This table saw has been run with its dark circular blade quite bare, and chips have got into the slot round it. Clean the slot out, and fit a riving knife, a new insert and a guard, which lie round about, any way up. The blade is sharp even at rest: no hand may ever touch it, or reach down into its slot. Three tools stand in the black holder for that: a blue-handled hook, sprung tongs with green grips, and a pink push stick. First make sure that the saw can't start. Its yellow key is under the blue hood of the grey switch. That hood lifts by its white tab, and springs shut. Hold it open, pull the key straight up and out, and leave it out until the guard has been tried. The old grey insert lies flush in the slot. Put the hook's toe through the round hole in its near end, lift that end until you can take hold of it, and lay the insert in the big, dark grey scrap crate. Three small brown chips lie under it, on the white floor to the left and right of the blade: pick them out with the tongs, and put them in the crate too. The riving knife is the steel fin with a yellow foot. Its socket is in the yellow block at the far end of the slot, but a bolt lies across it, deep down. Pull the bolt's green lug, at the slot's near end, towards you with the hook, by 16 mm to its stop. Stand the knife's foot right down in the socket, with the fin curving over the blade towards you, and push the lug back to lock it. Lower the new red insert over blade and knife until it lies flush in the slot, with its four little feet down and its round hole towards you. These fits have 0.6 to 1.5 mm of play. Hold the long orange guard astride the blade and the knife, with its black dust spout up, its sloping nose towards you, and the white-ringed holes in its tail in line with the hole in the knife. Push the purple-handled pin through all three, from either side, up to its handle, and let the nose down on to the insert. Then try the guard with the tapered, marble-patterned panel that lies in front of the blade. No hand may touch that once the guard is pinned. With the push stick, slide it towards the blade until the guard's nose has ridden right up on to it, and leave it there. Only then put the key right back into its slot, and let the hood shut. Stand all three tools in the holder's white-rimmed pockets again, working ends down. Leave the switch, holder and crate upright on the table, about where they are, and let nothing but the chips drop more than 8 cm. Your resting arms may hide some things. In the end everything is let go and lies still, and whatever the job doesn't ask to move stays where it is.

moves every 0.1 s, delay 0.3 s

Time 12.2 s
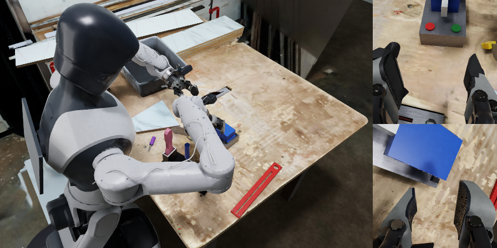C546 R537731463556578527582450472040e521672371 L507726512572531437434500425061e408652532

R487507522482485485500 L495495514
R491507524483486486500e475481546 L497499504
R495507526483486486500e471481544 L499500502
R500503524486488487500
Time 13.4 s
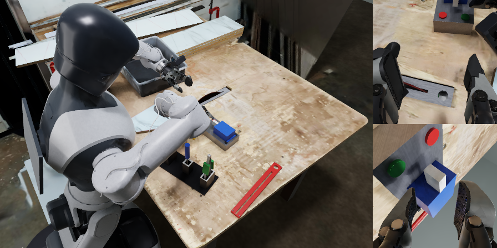C546 R529738482576562519551424541040e502656408 L501723523574530439436500423061e401652534

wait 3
R506505502
R511508503
R512510502
R510508502e496501505
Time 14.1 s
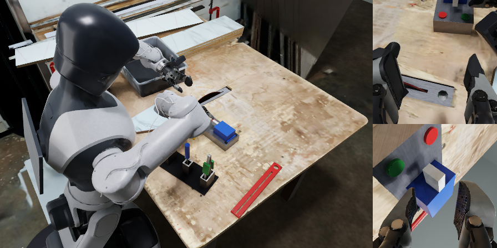C546 R530738482577561519551424541040e502656408 L501723523574530439436500423061e402651534

R506505501e495498505
R505502502
R505503502
R505505501
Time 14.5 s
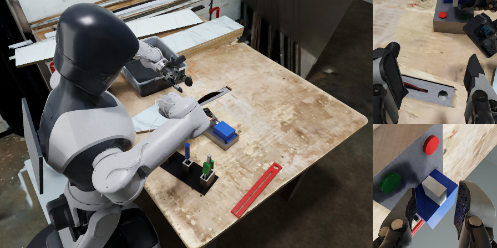C546 R534741483576562519551424541040e502657409 L501723523574530439436500423061e402651534

R504505501
R504505501
R504504501
R502503501499501500494
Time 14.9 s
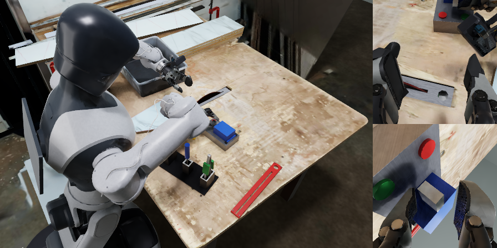C546 R536742484577561519551424540040e502658409 L501723523574530439436500423061e402651534

R501501500499501500494
R499501500500500500488
R500500500500500500488
R501499501500500500488
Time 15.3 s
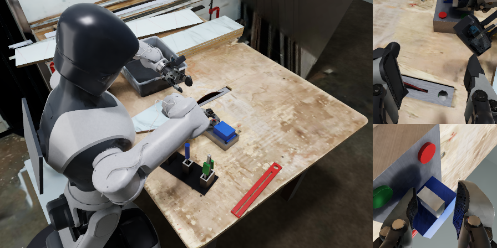C546 R537743484577561518551424541037e502659410 L501723523574530439436500423061e402651534

R501499501500500500488
R501499501501500500494
R501499501501500500494
R501499501501500500494
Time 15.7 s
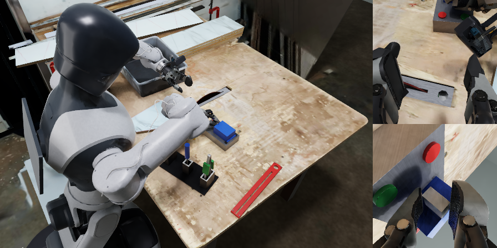C546 R537744484577562518551425541028e501659410 L501723523574530439436500423061e402651534

R501499501500500500504
R501499501
R501499501
R501499501
R501499501
R501499501
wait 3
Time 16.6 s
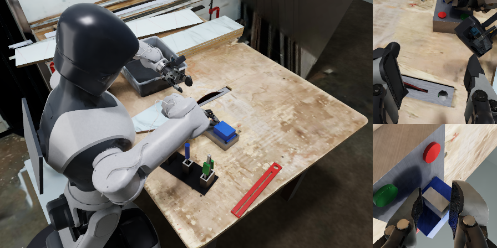C546 R537744484576562518551425541028e502658408 L501723523574530439436500423061e402651534

R501492499506500505500
R502486497512500511500
R504482496515500514500
R504482494515500513500
R505483493515500513500
R506483492515501513500
R507484491515501514500
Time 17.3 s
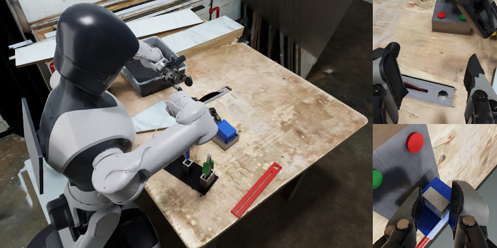C546 R538738483567568529562427530027e509655399 L501723523574530439436500423061e402651534

R507484490514500514500
R508485489514500513500 Le505495498
R509486488515501513500e512516453 Le505495498
R508489489513501512500e509517460 L508497489
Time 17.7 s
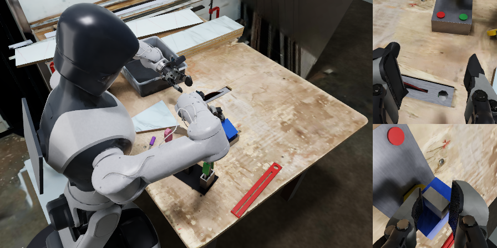C546 R541731481551572546576437514027e517655380 L501723523574530439436500423061e402651534

R507492490510501510500 L517493478500502501500
R506493491509501508500 L521490469500504501500
R504495494506501505500 L515492478
R505496493506501506500 L514498478500503500500
